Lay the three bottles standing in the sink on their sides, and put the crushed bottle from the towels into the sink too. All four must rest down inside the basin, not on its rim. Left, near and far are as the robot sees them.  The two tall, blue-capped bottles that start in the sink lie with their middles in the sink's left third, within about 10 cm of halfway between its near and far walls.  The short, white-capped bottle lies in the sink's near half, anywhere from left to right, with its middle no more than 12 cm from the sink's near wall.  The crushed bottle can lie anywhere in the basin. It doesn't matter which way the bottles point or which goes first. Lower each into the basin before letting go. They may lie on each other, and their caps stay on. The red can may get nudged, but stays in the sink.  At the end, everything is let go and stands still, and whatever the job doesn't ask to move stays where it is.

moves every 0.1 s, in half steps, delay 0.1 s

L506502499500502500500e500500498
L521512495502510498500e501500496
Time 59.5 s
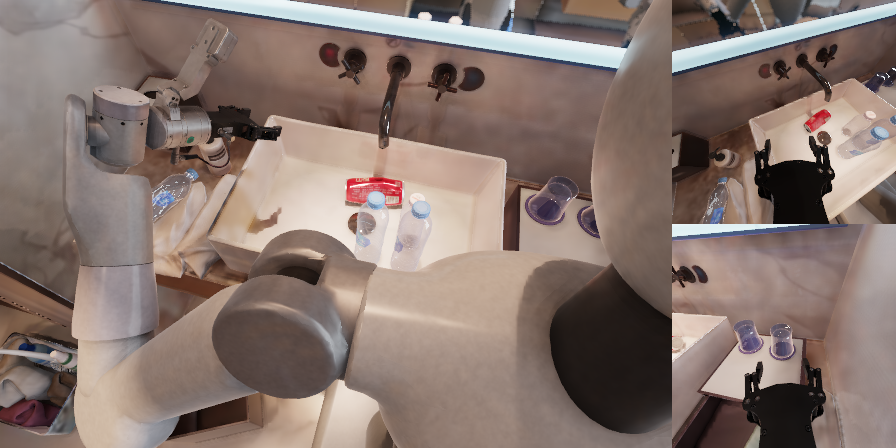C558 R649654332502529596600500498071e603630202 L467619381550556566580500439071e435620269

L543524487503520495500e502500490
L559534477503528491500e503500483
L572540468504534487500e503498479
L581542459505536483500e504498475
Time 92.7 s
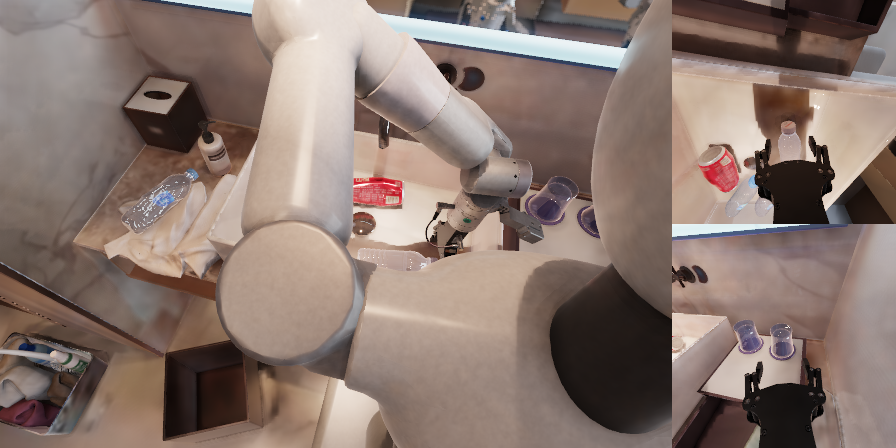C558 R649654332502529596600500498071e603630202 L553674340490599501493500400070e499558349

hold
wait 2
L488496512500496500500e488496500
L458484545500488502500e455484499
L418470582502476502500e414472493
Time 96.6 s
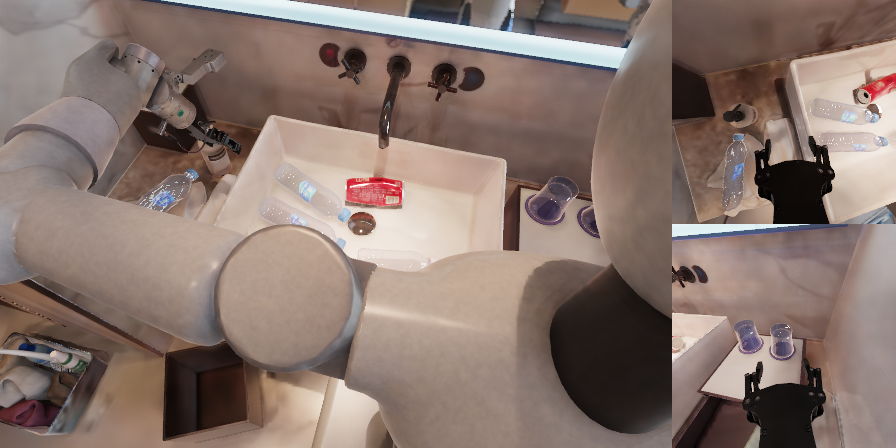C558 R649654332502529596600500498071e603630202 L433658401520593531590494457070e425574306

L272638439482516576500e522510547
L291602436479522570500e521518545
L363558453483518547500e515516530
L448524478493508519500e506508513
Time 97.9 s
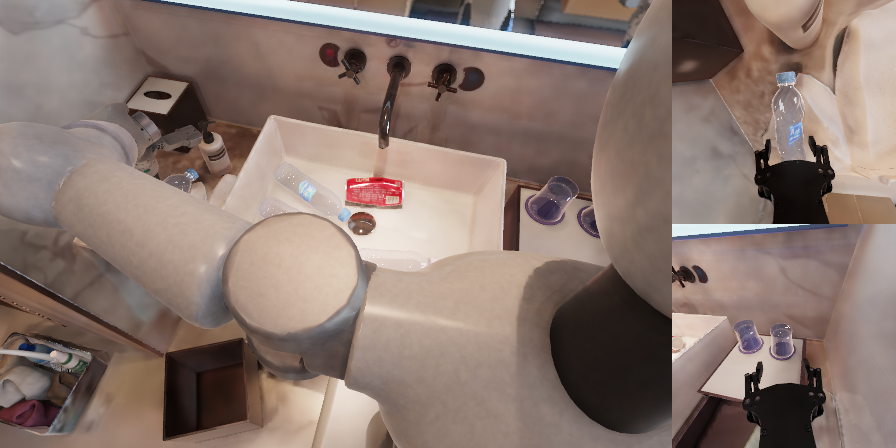C558 R649654332502529596600500498071e603630202 L386688390472594520575534443070e431580318

L492524501e507530505
L492524501e505532503
L493526497
L496520499
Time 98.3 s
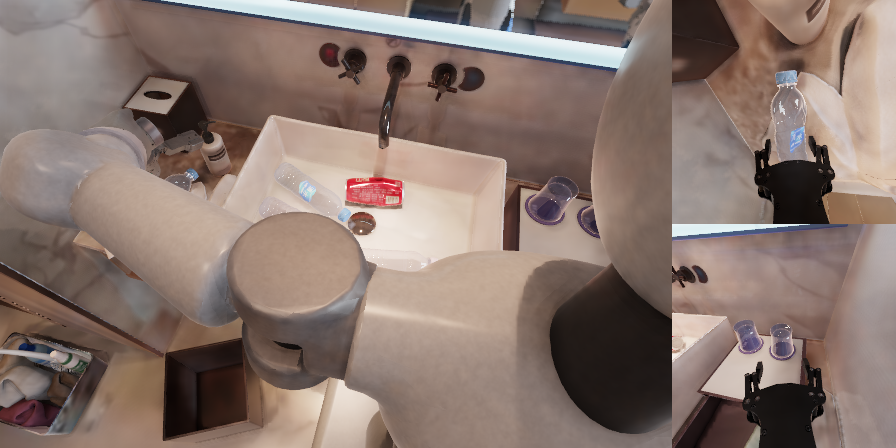C558 R649654332502529596600500498071e603630202 L385692391472594520575534443070e433584320

L494516501
L494516501
L496516501
L496512501
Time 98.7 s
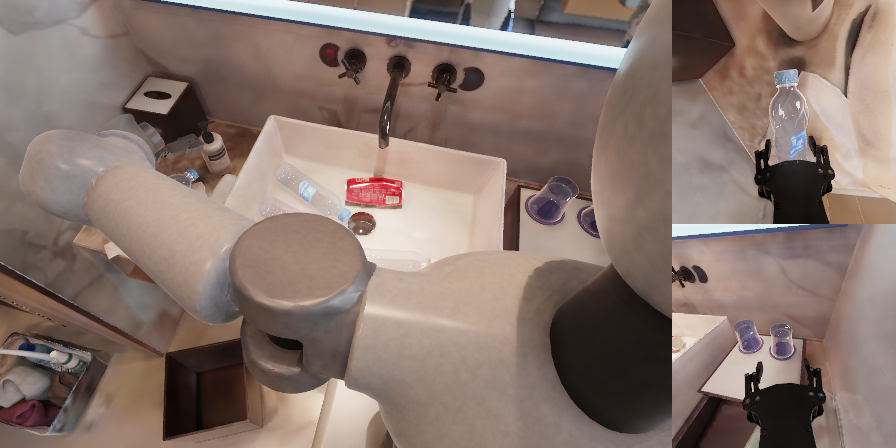C558 R649654332502529596600500498071e603630202 L384695391472594520575534443070e434587322

L498508500500500500460
L500504498500500500460
L500500498500500500460
L500500500500500500460
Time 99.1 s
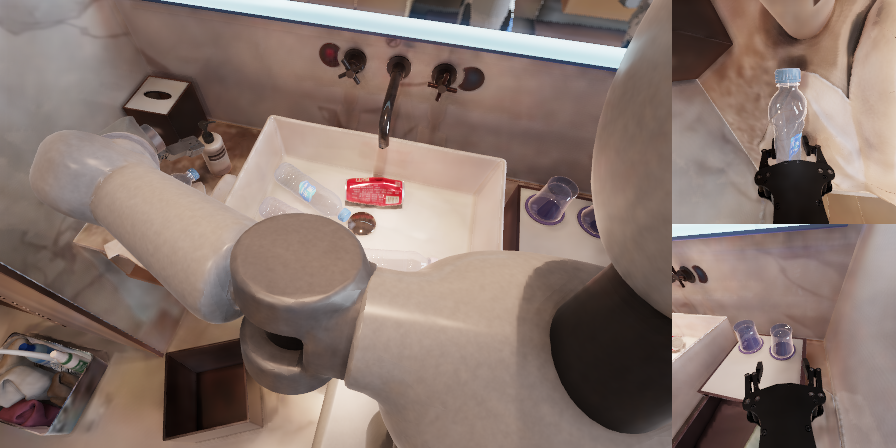C558 R649654332502529596600500498071e603630202 L384696391472594520575534443045e435588323

L498500500500500500460
L498500500500500500460
L500500500500500500460
L500488500
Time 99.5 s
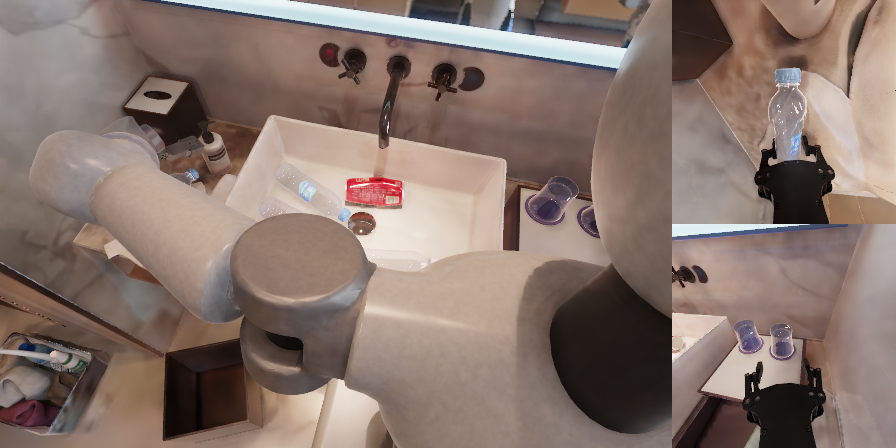C558 R649654332502529596600500498071e603630202 L384696391472594520575534443045e435587322

L500476500
L498470500
L500470500
L500482500
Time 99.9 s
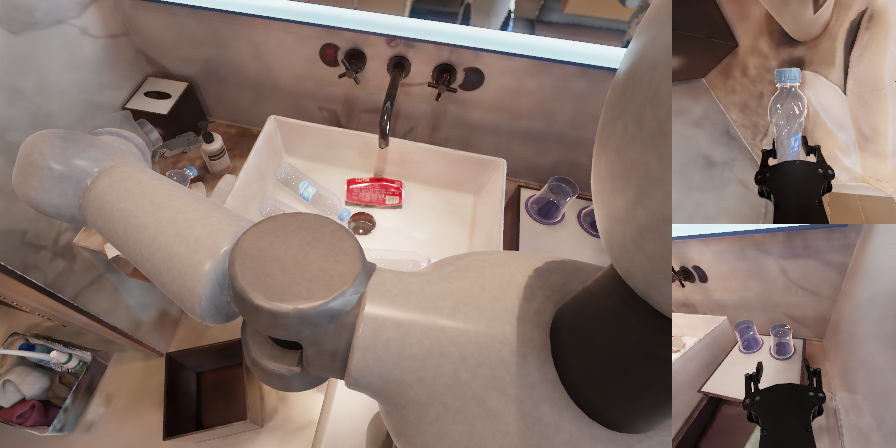C558 R649654332502529596600500498071e603630202 L384691391472594520575534443045e433585321

L500494502
hold
hold
L501490496501494494490e495494495
L514464488503480479490e482480476
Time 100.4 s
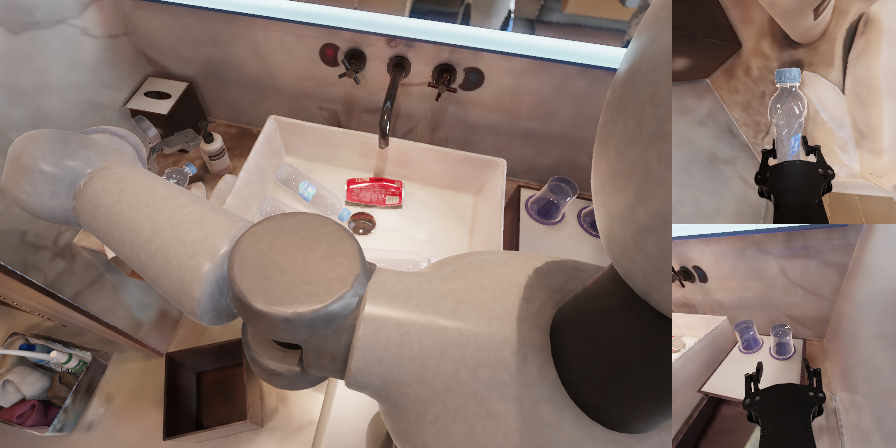C558 R649654332502529596600500498071e603630202 L385690391474594520576533444044e431582318

L535432478508466460490e466466449
L568402483515460439490e458462424
L595380489520460424490e457474408
L613364498524466419490e462490403
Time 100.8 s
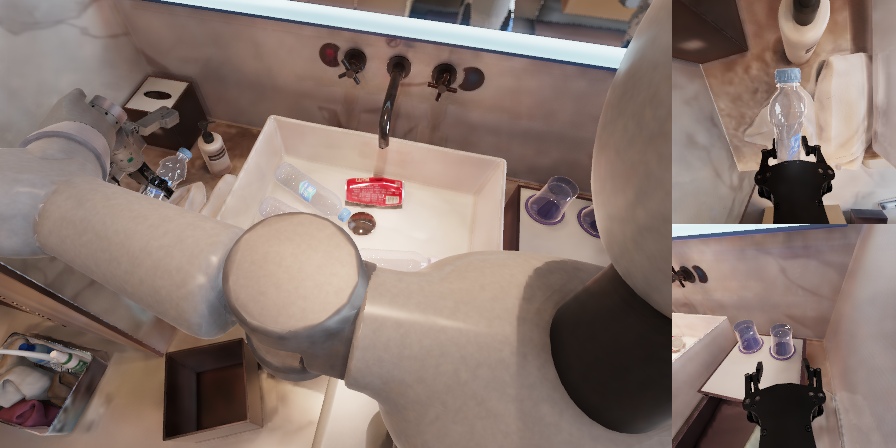C558 R649654332502529596600500498071e603630202 L396675386502598521594505465044e426578308

L612360503526476423490e474506409
L591376502524484435490e482516426
L557418501516492459490e491520455
L523464504508498485490e498510484
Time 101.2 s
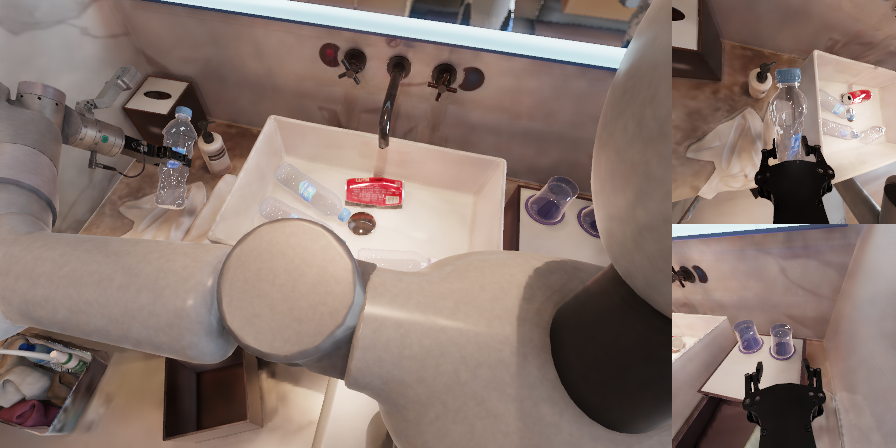C558 R649654332502529596600500498071e603630202 L418649386546580539589460478044e420578292

L505490503
hold
hold
hold
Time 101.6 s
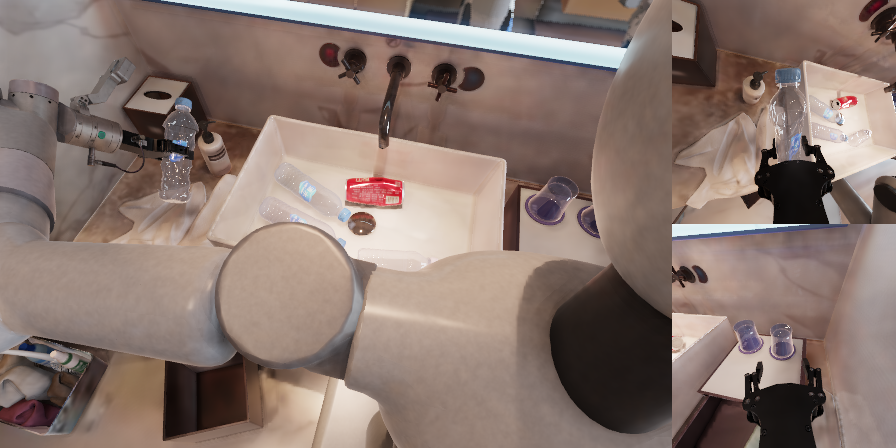C558 R649654332502529596600500498071e603630202 L418647386547579540588459478044e420579292

L518496511502504500490e501498508
L574478545504514499490e504492528
L652452579506530499490e511480557
L725428590508546501490e521468580
L778422566507556505490e533458592
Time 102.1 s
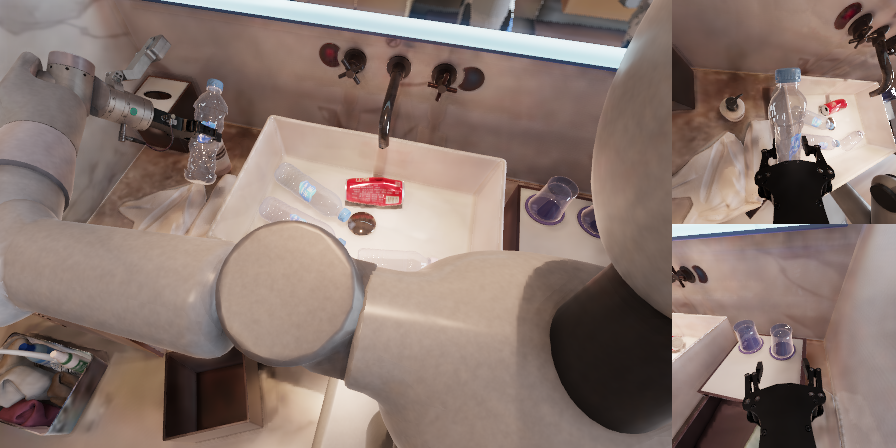C558 R649654332502529596600500498071e603630202 L446639399553578533583460460044e423575301

L806416525508562511490e543444596
L805422472507568517490e555432595
L779444418504568524490e566426587
L730468379501564530490e572424574
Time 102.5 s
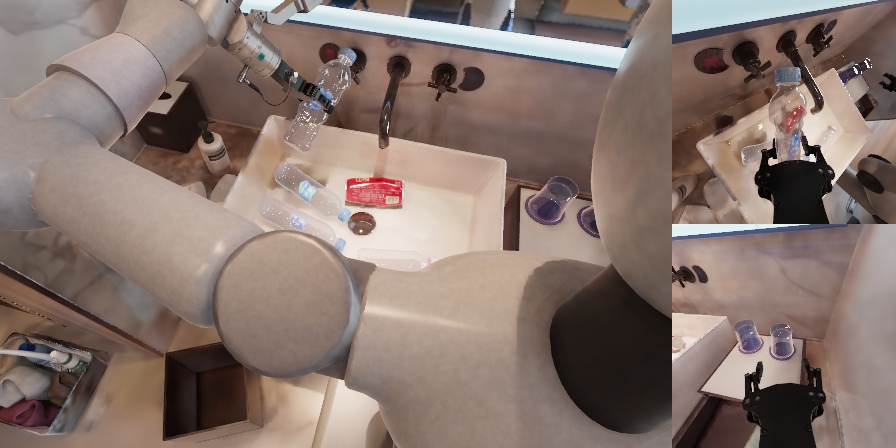C558 R649654332502529596600500498071e603630202 L507625395555583511560470426044e433563319

L673490362501558532490e572428558
L617504368501550532490e565436542
L568510394502538526490e553450528
L532508436502522516490e532468513
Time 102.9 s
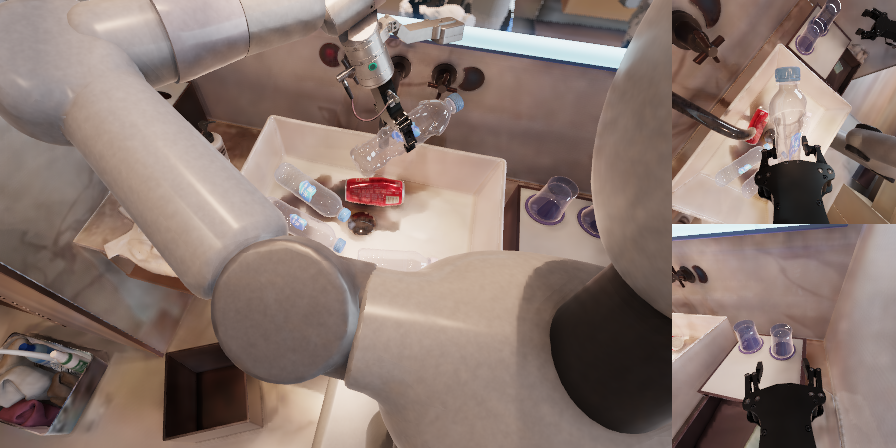C558 R649654332502529596600500498071e603630202 L533624371538592495538480410044e445552328

L508504476501508508490e513488504
hold
hold
hold
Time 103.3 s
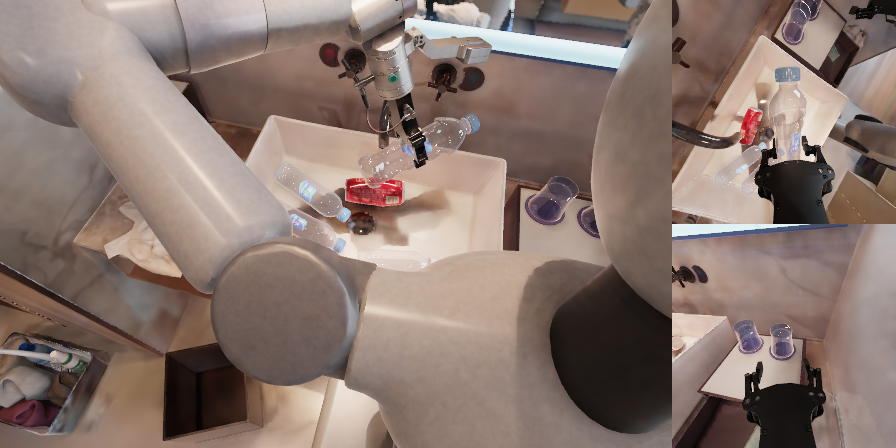C558 R649654332502529596600500498071e603630202 L535625366533594493533482407044e448549330

hold
L501514506501500504490e509500509
L505552519502502512490e535506529
L513600528503506522490e565518555
L518640527505512530490e592534573
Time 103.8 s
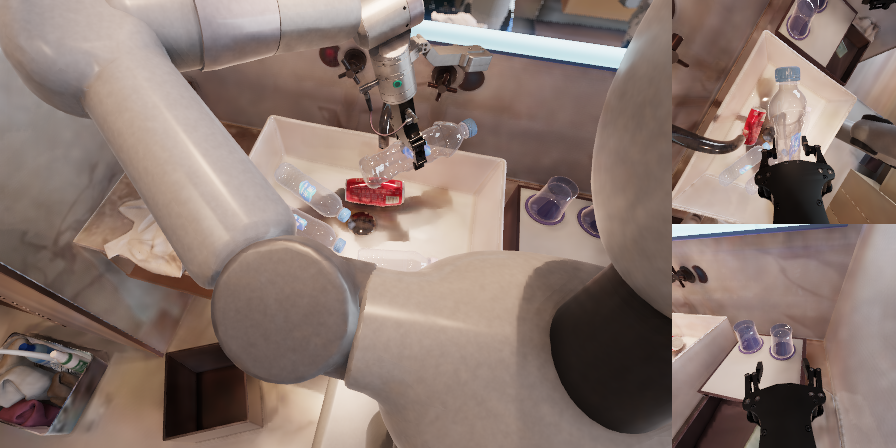C558 R649654332502529596600500498071e603630202 L536635370525597496533488406044e456551336

L531662515505516532490e611554576
L540670498505520530490e618572567
L545658479504522524490e609580552
L544626471502518516490e588572533
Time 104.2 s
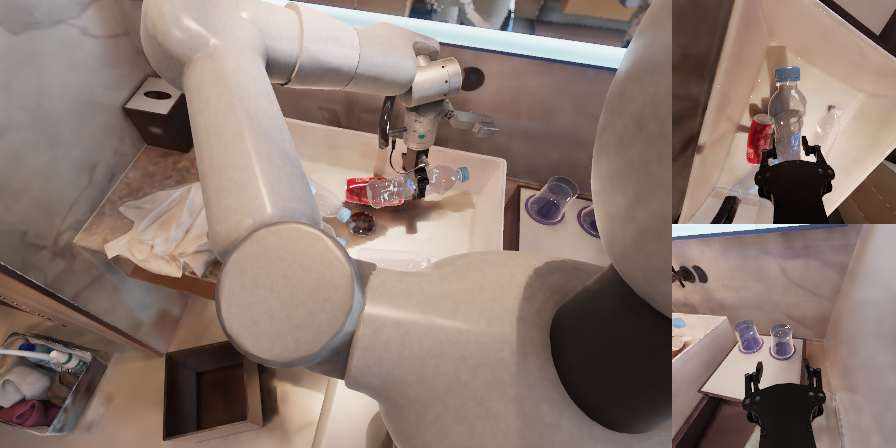C558 R649654332502529596600500498071e603630202 L544668372504600500521499402044e475561348

L530580475501512508490e555548516
L512534488499506504490e523520504
L500508498
hold
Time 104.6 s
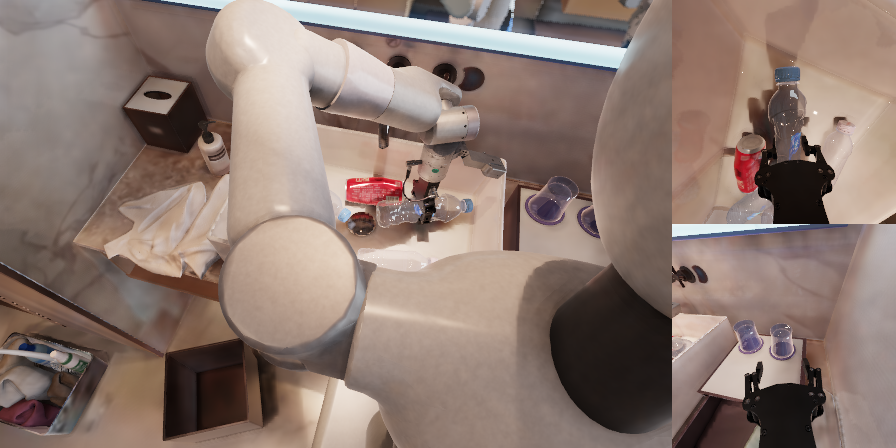C558 R649654332502529596600500498071e603630202 L547678369500600500516500401044e484569351

hold
hold
L500512498
L500524500
L500530500
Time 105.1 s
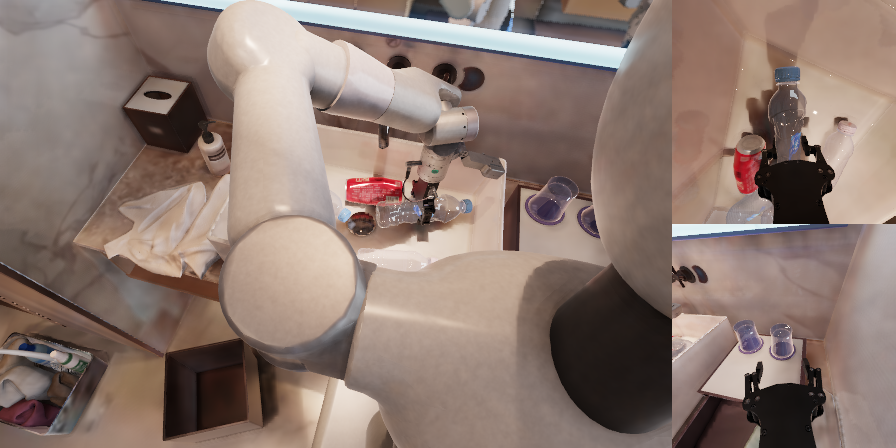C558 R649654332502529596600500498071e603630202 L548680369500600500516500401044e485569351

L500530498e520498501
L500528498e520494501
L497514505
L499504504502498500528
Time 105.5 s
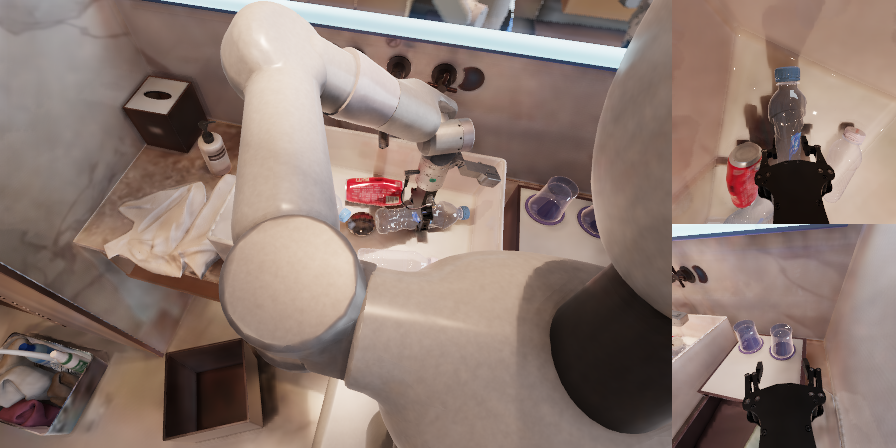C558 R649654332502529596600500498071e603630202 L547685369500600500516500401044e488570351

L500502500500500500528
L500502498500500500523
L500500500500500500507
hold
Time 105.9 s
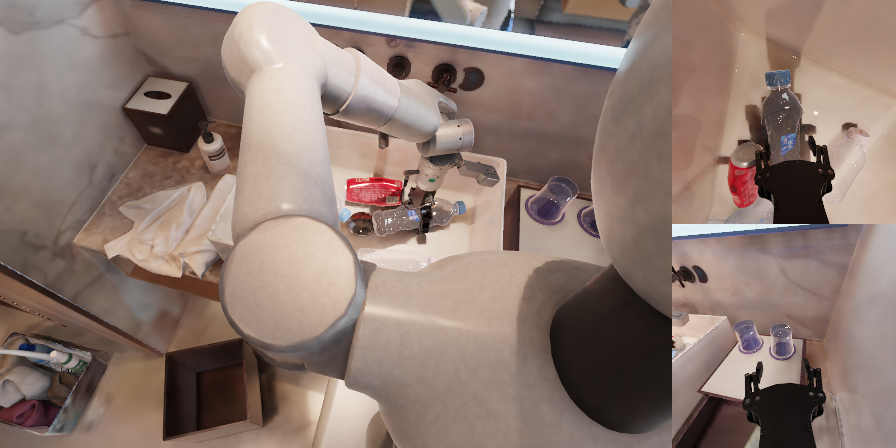C558 R649654332502529596600500498071e603630202 L547685369500600500516500401069e488570351

hold
hold
L500488502
L500476502
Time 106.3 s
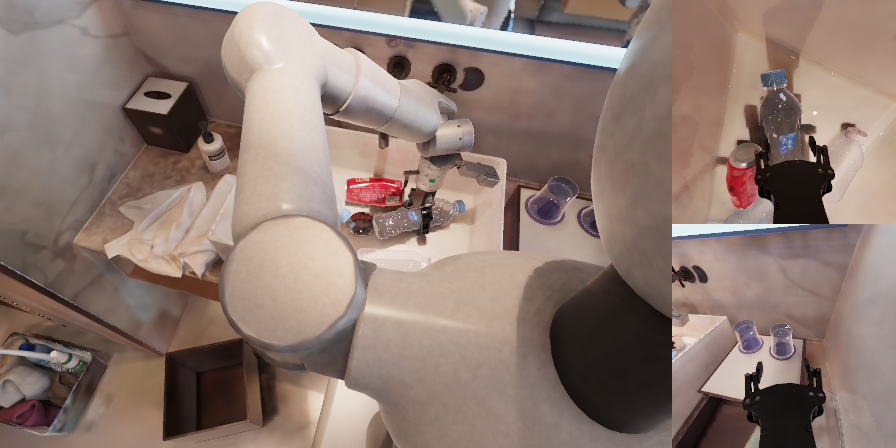C558 R649654332502529596600500498071e603630202 L547684369500600500516500401070e488570351

L500470500
L502468500
L502468500
L502468502e501466496
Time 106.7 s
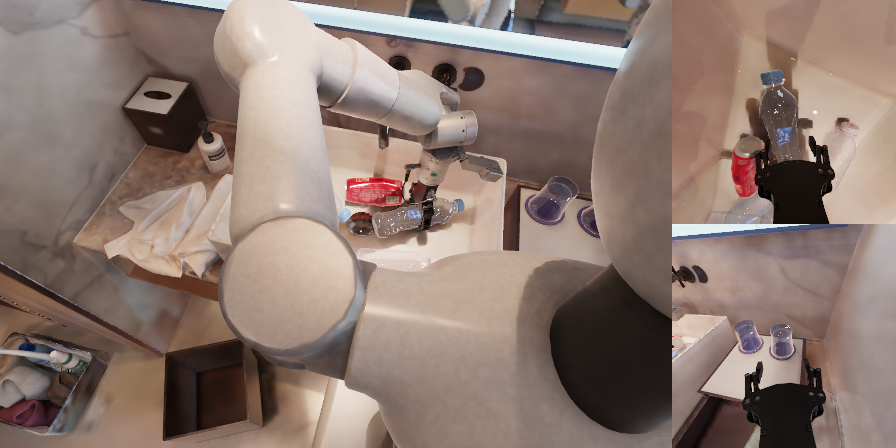C558 R649654332502529596600500498071e603630202 L547679369499600500516500401070e487566351

L502468500e503464493
L500468502
L500482500
L500494502
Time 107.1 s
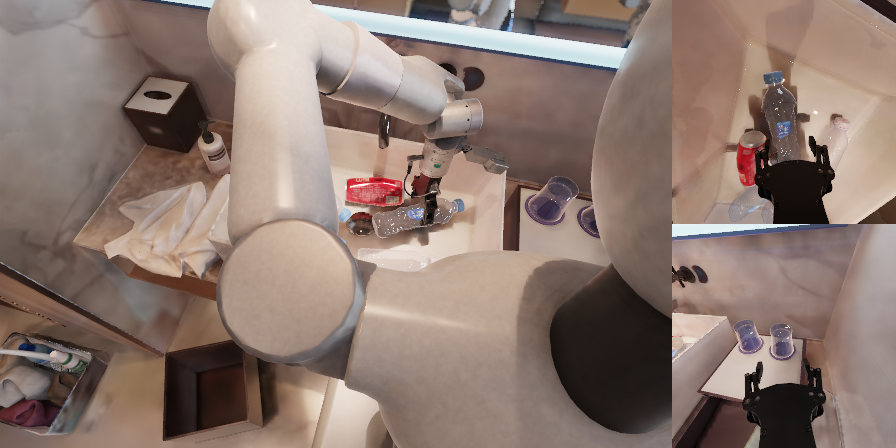C558 R649654332502529596600500498071e603630202 L547673369500600500516500401070e487562350

hold
hold
hold
L488462516504496499500e485476492
L467378546508488501500e456428475
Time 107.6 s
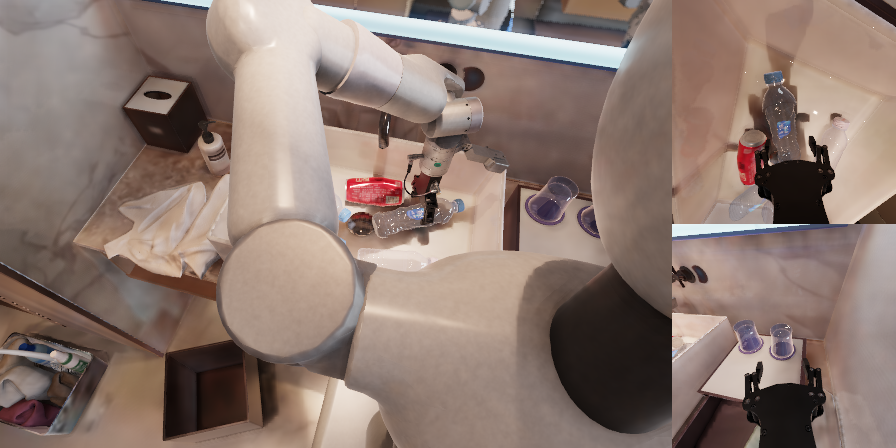C558 R649654332502529596600500498071e603630202 L547671370500600500517500401070e484557348

L453316560512482500500e436398455
L467338546514486496500e445414456
L487422518508494497500e474460476
L498482502
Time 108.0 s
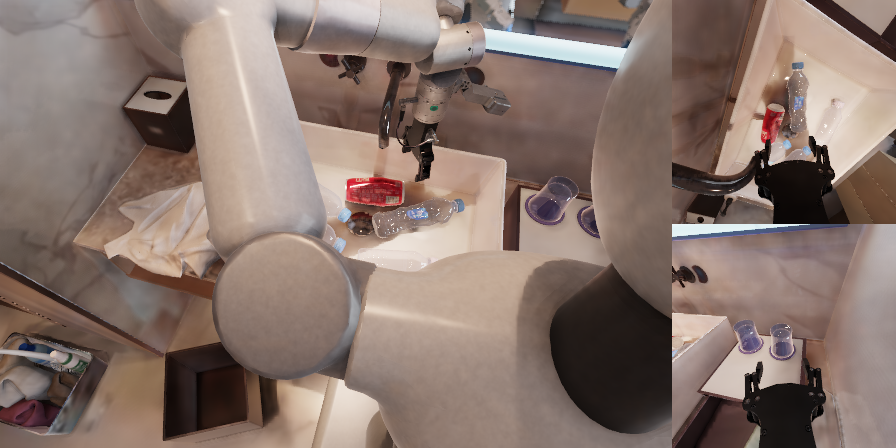C558 R649654332502529596600500498071e603630202 L539643379500600507526507404070e477545343

hold
hold
hold
hold
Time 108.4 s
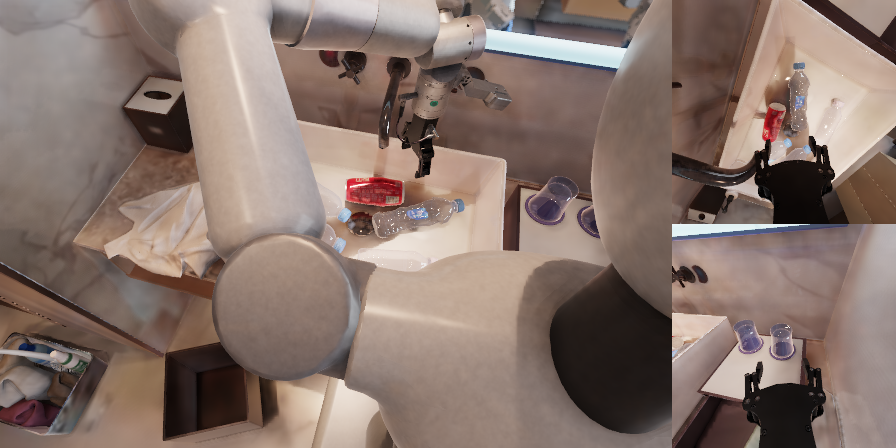C558 R649654332502529596600500498071e603630202 L539643378500600507526507404070e476544342

hold
hold
hold
hold
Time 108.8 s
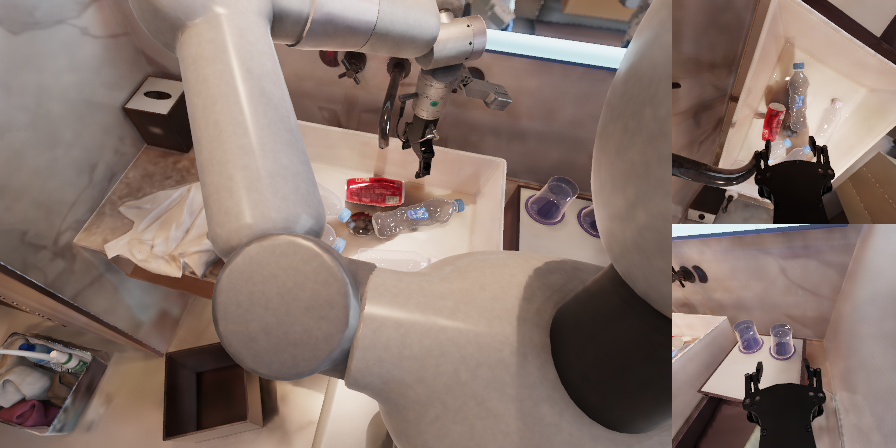C558 R649654332502529596600500498071e603630202 L539643378500600507526507404070e476544342

hold
hold
hold
hold
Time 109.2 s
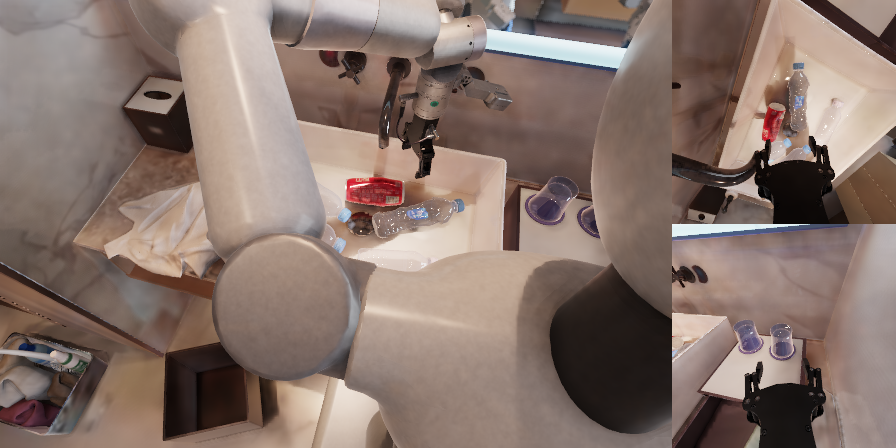C558 R649654332502529596600500498071e603630202 L539643378500600507526507404070e476544342

hold
hold
hold
hold
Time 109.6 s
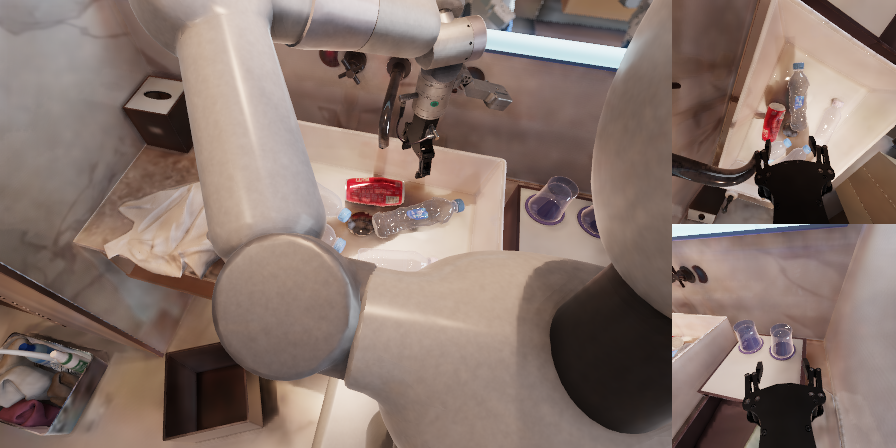C558 R649654332502529596600500498071e603630202 L539643378500600507526507404070e476544342

done
